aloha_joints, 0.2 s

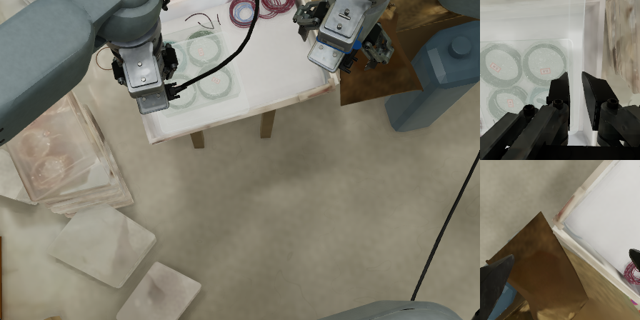R joints 70 52 -107 102 28 2 -69, 445 -198 490, 0 0 -100, 69 72 0, 100. L joints -47 -63 87 -88 -6 -34 71, 491 83 436, 0 1 -100, 2 100 1, 13. Camera 139 45 1330, 22 -6 -97, -29 -96 0
[-0.816, -1.098, 1.521, -1.544, -0.108, -0.592, 1.231, 0.13, 1.217, 0.900, -1.861, 1.772, 0.494, 0.037, -1.207, 0.99]

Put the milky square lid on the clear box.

[-0.810, -1.131, 1.558, -1.465, -0.110, -0.620, 1.190, 0.00, 1.235, 0.859, -1.882, 1.796, 0.472, 0.049, -1.209, 1.00]
